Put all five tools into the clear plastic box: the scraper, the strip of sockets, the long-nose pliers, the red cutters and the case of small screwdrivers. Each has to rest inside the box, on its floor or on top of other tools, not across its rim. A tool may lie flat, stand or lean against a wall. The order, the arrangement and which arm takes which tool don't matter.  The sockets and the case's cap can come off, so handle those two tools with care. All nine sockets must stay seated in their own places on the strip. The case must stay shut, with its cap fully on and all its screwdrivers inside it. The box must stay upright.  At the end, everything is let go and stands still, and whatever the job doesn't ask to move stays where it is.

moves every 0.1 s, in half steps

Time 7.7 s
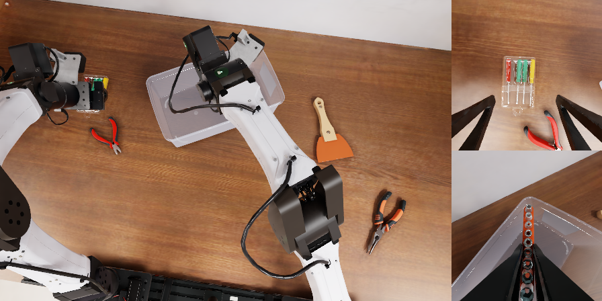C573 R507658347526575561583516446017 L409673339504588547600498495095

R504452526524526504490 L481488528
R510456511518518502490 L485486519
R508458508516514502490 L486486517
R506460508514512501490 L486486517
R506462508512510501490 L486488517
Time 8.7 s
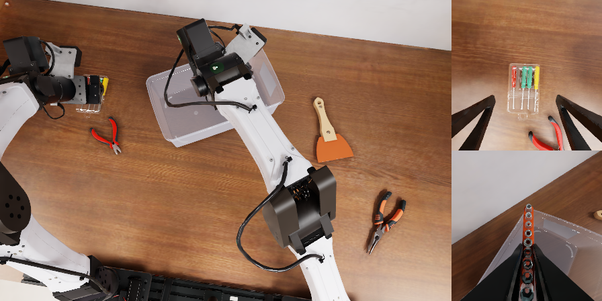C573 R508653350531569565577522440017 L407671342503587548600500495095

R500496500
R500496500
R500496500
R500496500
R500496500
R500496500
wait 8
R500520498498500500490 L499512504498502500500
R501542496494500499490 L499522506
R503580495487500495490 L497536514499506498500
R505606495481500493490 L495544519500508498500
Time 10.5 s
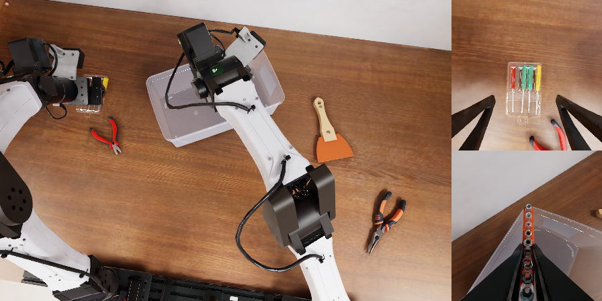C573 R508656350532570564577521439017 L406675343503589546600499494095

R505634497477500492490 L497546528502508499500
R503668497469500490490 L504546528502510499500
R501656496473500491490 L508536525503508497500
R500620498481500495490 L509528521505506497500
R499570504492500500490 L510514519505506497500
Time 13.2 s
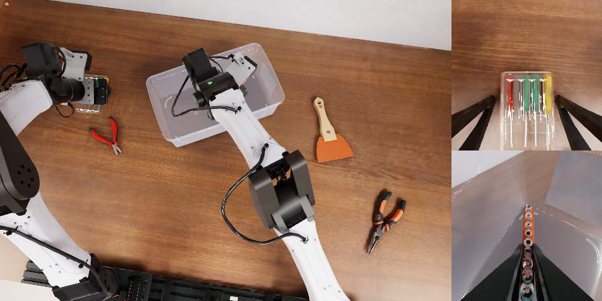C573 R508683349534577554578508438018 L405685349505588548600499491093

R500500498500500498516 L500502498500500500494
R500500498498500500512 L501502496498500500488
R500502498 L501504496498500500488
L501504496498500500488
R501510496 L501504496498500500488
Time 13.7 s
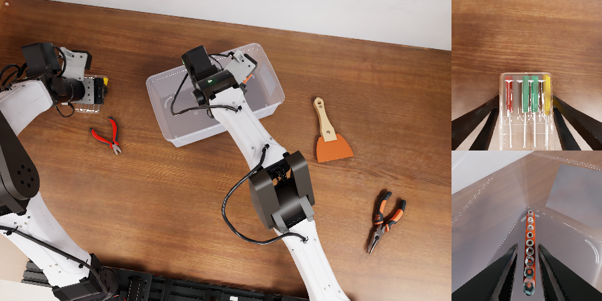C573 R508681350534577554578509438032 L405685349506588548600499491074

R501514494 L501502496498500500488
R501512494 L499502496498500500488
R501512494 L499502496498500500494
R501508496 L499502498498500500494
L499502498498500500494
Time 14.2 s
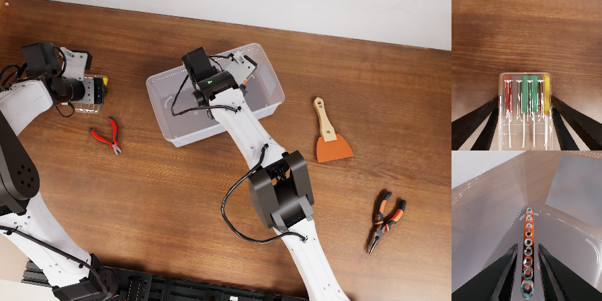C573 R508683349535577553578508438032 L405685349506588548600499491073

L499502498498500500504
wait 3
R499482504504500501500 L498484508
R495464511508500502500 L497468514
R495424511508496502500 L504438516504496501500
R495384511509490504500 L512410517508494502500
R496342516513480505500 L537374517512488503500
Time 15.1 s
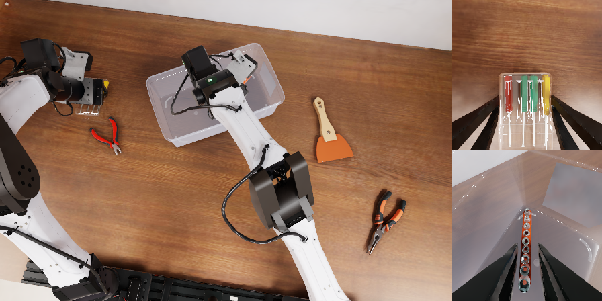C573 R508680348535578552579505439032 L408684345508592539599496490073

R496308516515470508500 L556340516516482504500
R520308503513468507500 L570316523525476508500
R543338484505466505500 L572310526529470509500
R583392456498458501500 L583334516525466506500
R610432438490450498500 L591362508521462505500
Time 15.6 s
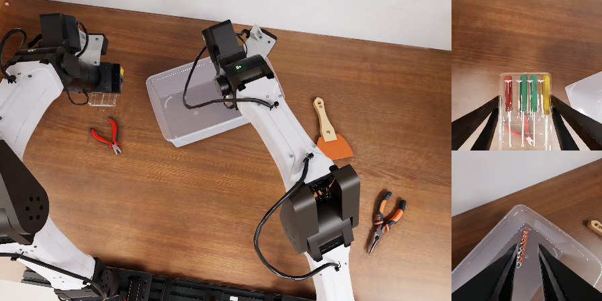C573 R518657346523578559588509454032 L427663343503592539600498498073

R628452424487440495500 L600392502521458505500
R627452428489434495500 L607408501522456503500
R618462430489428495500 L607418501524456504500
R611472433490424498500 L606424503524454502500
R598502437492424498500 L611434500524456502500
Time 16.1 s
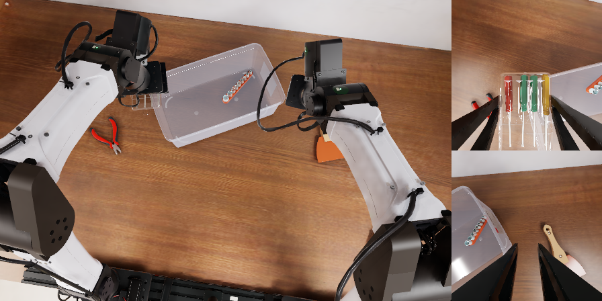C573 R551657330508585552598502482032 L454657338493592538599502513073

R588526441494426499500 L610444504525456500500
R563546452496432499500 L599464508523458499500
R543554461500438500500 L587480507518462500500
R520538478506450501500 L563482511518466500500
R508534485504460501500 L547474518519472498500
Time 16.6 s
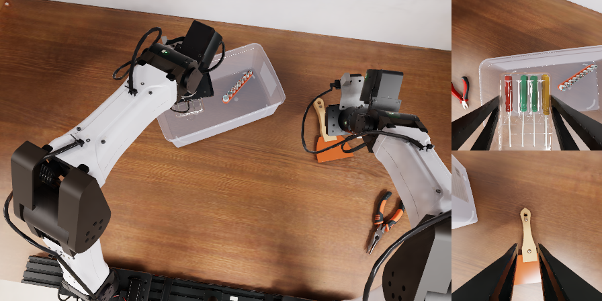C573 R568669321495589546599500511032 L475657334486591538596504527073

R495518495503472503500 L521466522521478499500
R488510499503480503500 L504464524519482498500
R485500501505486505500 L497464522516486500500
R487496501505490505500 L499464522516490500500
R489496502505492505500 L499466522516492500500
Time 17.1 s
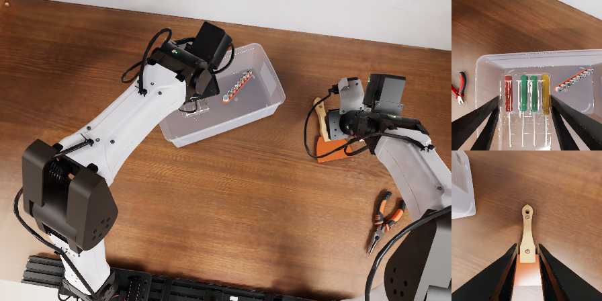C573 R568672320492588546598500518032 L476657334483590539595503532073

R491496502505494505500 L499468520516492500500
R492496500503496505500 L502472519515494499500
R494494501 L503476513511496498500
R498494501 L504482507507498498500
R500494502 L501488502
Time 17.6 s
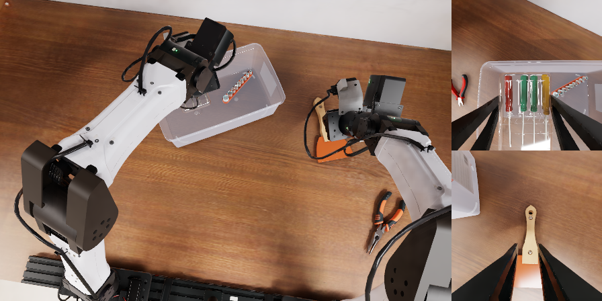C573 R567672320488588546598502521032 L476654337482588544594502535073

R500494502 L501492502
R502494500 L502492500
R502494500 L500492500
R502494500 L500492500
R502494500 L500494500
R502494500 L500494500
R502494500 L500494500
R500494500 L500494500
R500494502 L500494500
R500496502 L500494500
R500496500 L500494500
R500494502 L500496500
R500496500
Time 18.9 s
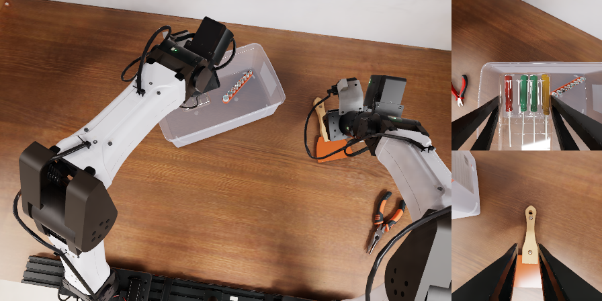C573 R567672320488588547598502521032 L476653337482588545594501535073

R500496500
hold
hold
hold
hold
R501512502500500498526 L498524493
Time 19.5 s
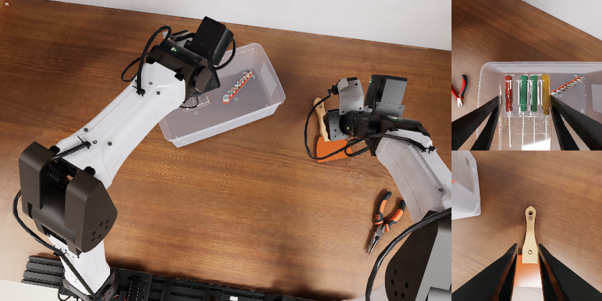C573 R567671320488587547598502521038 L477653338483587546594500535073

R501522504500500498526 L495544486
R502538509498500500512 L491586479495500503500
R503556511 L490618475490500506500
R501574513492502500500 L490636475488502507500
R499590512490502500500 L488648474485502509500
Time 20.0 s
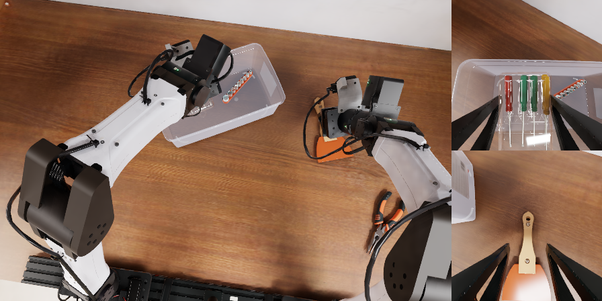C573 R568675324489585551598500521057 L478663339487584552593493535073

R498580508490502500500 L486644472483502512500
R497568505490502500500 L483640467478502513500
R495556503489502502500 L486616474480502514500
R496548507491502502500 L490592483483502512500
R496538507494502501500 L490576483485502511500
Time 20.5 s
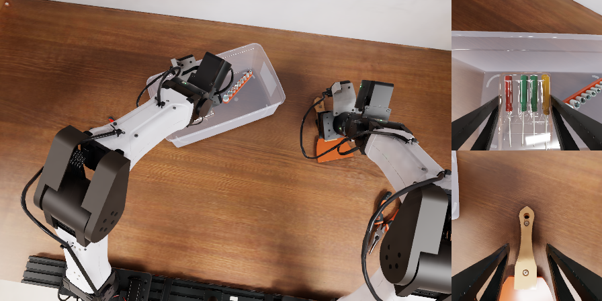C573 R568682325489587549598501520057 L478676339486586550594495535073

R496528509 L490564483485500509500
R496524509 L489554485488500507500
R496524507 L490552483488500507500
R496524507 L490552483488500507500
R496524507 L490552483488500507500
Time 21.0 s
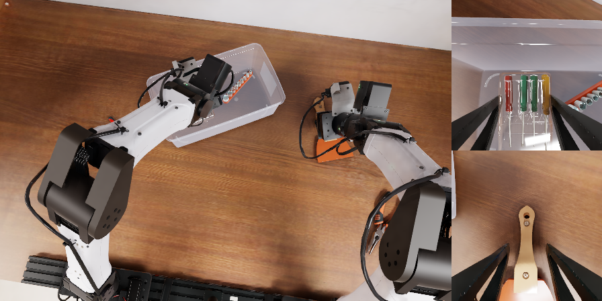C573 R568684325489587548598501520057 L478678338485586548594497535073

R496518507 L491546485490500508500
R500506510 L493528488493500504500
R502498509 L494514492
R501496506 L496506493
L496506493
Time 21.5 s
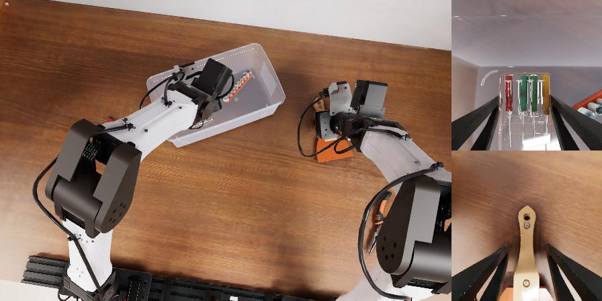C573 R568685326490587547598501519057 L477682337483587546594500535073

L496506493
L497504495
hold
hold
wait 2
R500500500500498500460 L498500500500500502515
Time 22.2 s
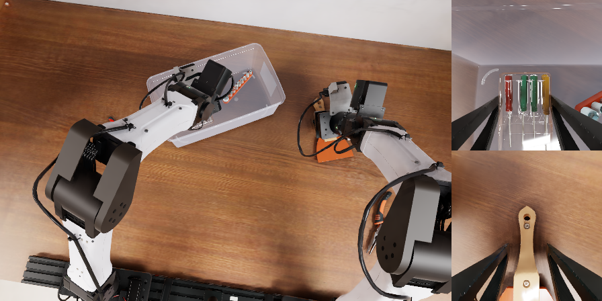C573 R568685326490587547598501519047 L477683337483588545594500535075

R500500500500498500460 L498500500500500502515
R500500500500498500464 L500500500500500502509
R500502498498500500476
R500502498498500500476
R500502498500500500476
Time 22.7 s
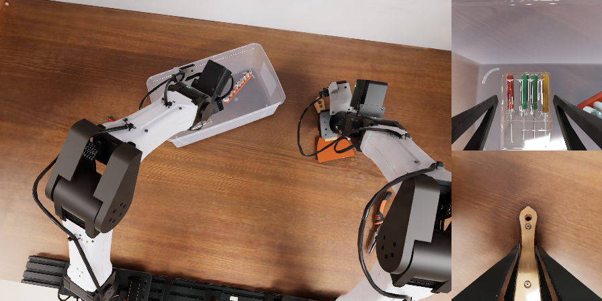C573 R568685326490587548598501519025 L477683336482588544594501535086

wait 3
L501498502
L503496503
L503496503
L503496503
L503496503
R501502496 L503496503
R501502496 L503496503
R501502496 L503496503
R501502496 L503496503
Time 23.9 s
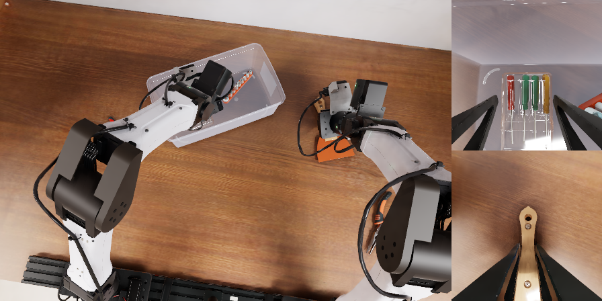C573 R568685326490587548598501519025 L477683336482588544594501535086

R501502496 L501498502
R501502496
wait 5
R499486504 L504480509
R500472510 L508462518
R492440515500504502490 L508426518500500498500
R486410523503508503490 L505402512499498496500
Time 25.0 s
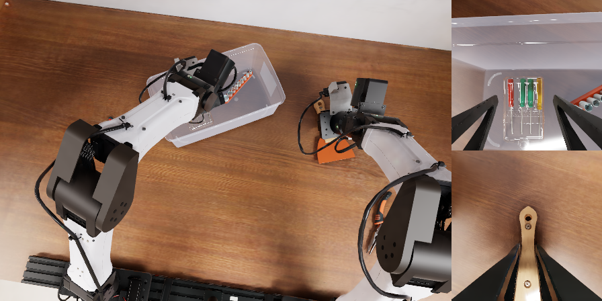C573 R567685324489590543598503519025 L477677338481589542594504535086

R464378537511518507490 L500374502496494493500
R444348552520528509490 L500342502497490489500
R433328562528540511490 L486346497500488484500
R431324561530548513490 L472366489503488480500
R433336554529556517490 L429404462497486481500
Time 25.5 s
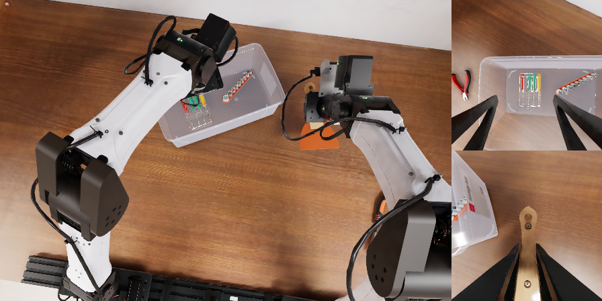C573 R554667329492588547600508504025 L475655335480592534593507537086

R434344552528560519490 L394424445493482480500
R426356552528564519490 L368448426488480481500
R418364558531566518490 L359472412484484482500
R409388562533566518490 L364504409480486483500
R406420565531566518490 L370522408478490482500
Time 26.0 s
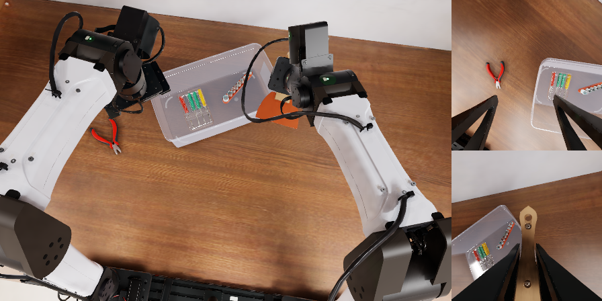C573 R533646339501579561595519475025 L447647322483596523586504550086

R407466562525564516490 L385554416480492481500
R408490558521564513490 L399578424482494481500
R417490554520558511490 L427596435486496482500
R425478554524552510490 L448602444488498483500
R449470547525542508490 L470580456491500485500
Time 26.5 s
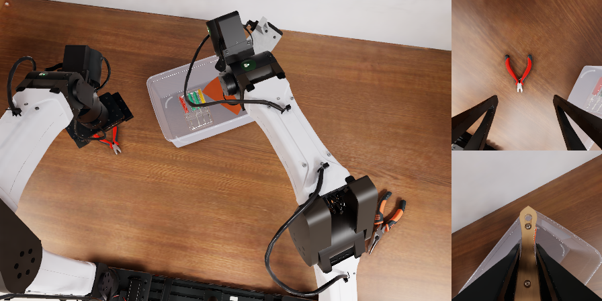C573 R511649348515575564583526451025 L427665311488599512583503556086

R466468537521534505490 L480560462493500488500
R488470524516524504490 L492536473494500490500
R500470518514516503490 L497524477496500491500
R505472512512510501490 L500516482496498493500
R506472510510508500490 L501516480496498493500
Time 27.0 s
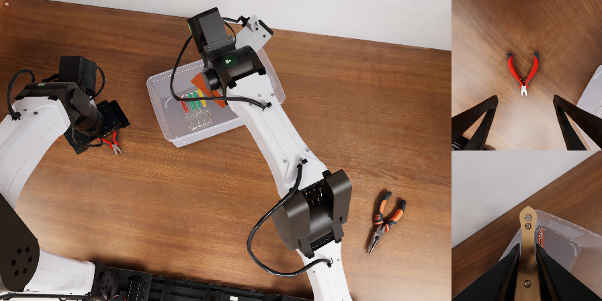C573 R507648351520573566578529444025 L425669310490599512583502555086

R504474509508506500490 L501514480496498493500
R504476509508506500490 L501514480496498493500
R502478507508504500490 L501510486497498495500
R501490502 L501502494
R500496502
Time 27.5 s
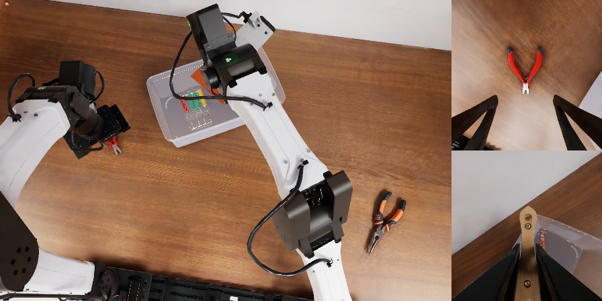C573 R508646352522570568576531443025 L425671307493599509583501556086

hold
hold
L500496500
L500496500
L500496500
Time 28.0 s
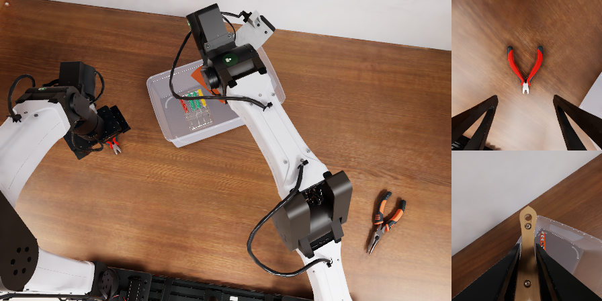C573 R508645352522570568576532443025 L425671307493599509583501556086

L500494502
L500494502
L500496502
hold
hold
R500496500
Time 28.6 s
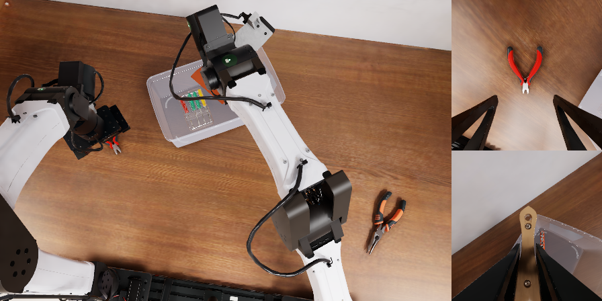C573 R508646352522570568576531443025 L425671307493599509583501556086

R500494500
R500494500
R500494500
R500494500
R498494500
R502518492496500499490 L500510492500500500480
R503540486494500499490 L498520481500500500480
R503576486486500497490 L497536481498498500490
R501588488483500496490 L495546488
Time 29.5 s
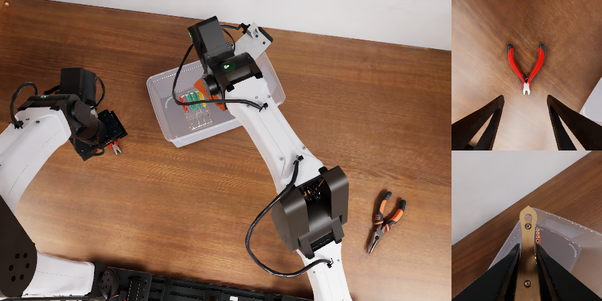C573 R509653350523573565577527442025 L425674306493599512583500556067

R499598496482500498490 L493554496
R499632498476500496490 L493564494494500499500
R497642495476502496490 L497566487490500500500
R499624498480502497490 L498562483488500499500
R496576507490502500490 L499546496488502499500
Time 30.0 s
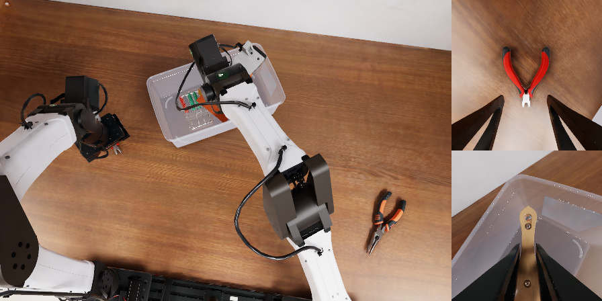C573 R509672349526579556578517439025 L424681308493599514582498557067

R494544517 L498538508490502500500
R496526517 L498530508492500500500
R498522510 L497518512
R501522504 L496508516
R501524504 L496508516
R501524504 L498508516
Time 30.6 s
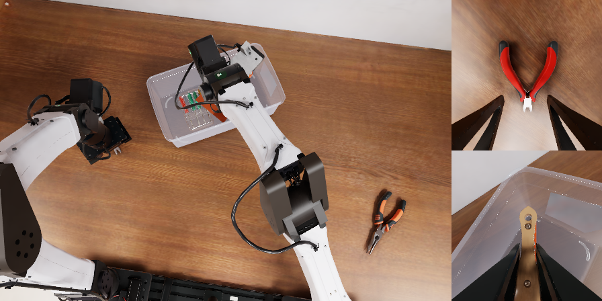C573 R508673350526578556578518440025 L424684307493599510582500557067

R501524504 L498508516
R501522502 L498508510
R500514500 L499504504
R500504500
hold
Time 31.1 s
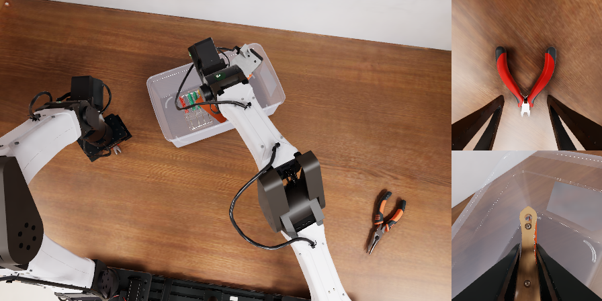C573 R508677350526579555577517439025 L424685308493599510582500557067

R500496502
R500496502
hold
hold
hold
hold
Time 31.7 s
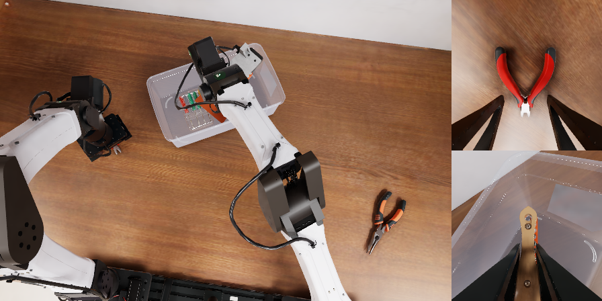C573 R507676351525579555577518439025 L424685308493599510582500557067

R500502498500500500515 L500500500500502500460
R500502498500500500515 L500500500500502500460
R500502498500500500513 L500500500498502500460
L498500500500500500472
L498500500500500500476
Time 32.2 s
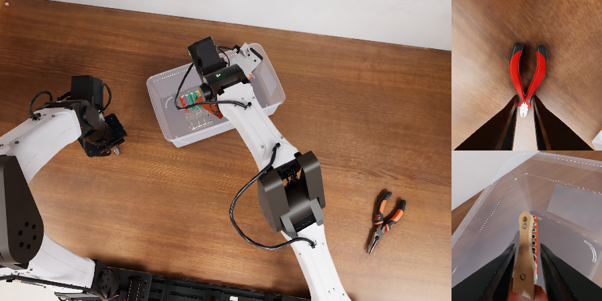C573 R507676351525579556577518439038 L424685309493599510583500556024

L499500498500500500477
R500502498 L499500498500500500477
R503502497
hold
hold
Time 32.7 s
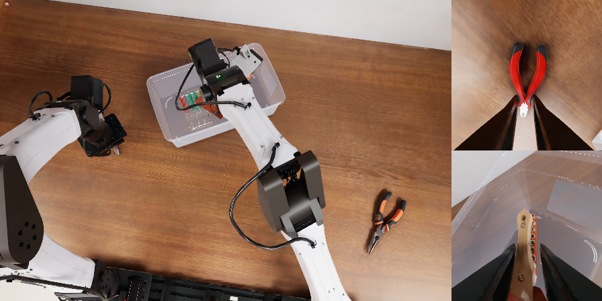C573 R508677350526580555577517439038 L424685309494599510583500556024

R500494502
R500492502
R500492502
R500492502
R500492502
R500492502
R500492502
R500492502
R500492502
R500494502
R500494502
R500494502
R500494502
R500494502
R500494502
R500494502
R500494502
R500494502
R500494502
R500494502
R500494502
R500494502
R498476510 L499490506
R494456515504500501500 L499478512
R501430513507500504500 L502452515
R514436495 L505428522
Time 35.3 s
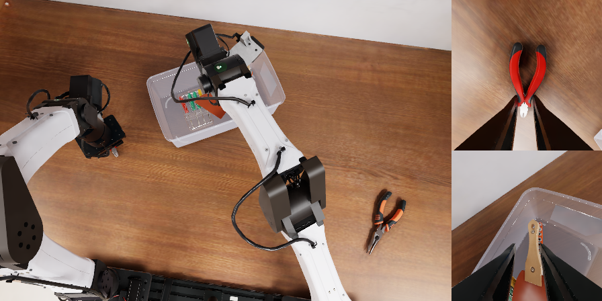C573 R507666352524578558577521440038 L424684306494600505582502556024

R545436451493498496500 L520402536510502502490
R567406430 L530384544514504501490
R591408399497496497500 L542380547516504502490
R602432385493494496500 L554384542515506499490
R608488372485492492500 L564392540513506499490
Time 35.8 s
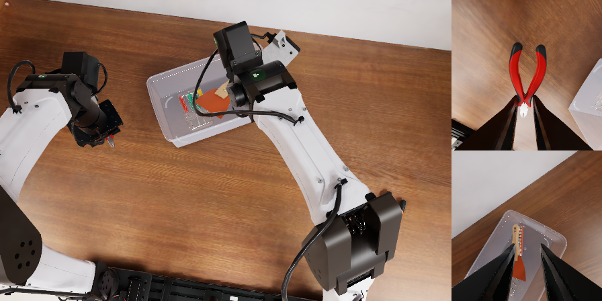C573 R523646335524577559576523439038 L428666308493600505583503555024

R607528368480490491500 L571396540513506499490
R604546369476488490500 L582406545515506499490
R601540372478488490500 L589420547513504499490
R600534378480488491500 L597442549510504500490
R598534378480486491500 L602466548506504499490
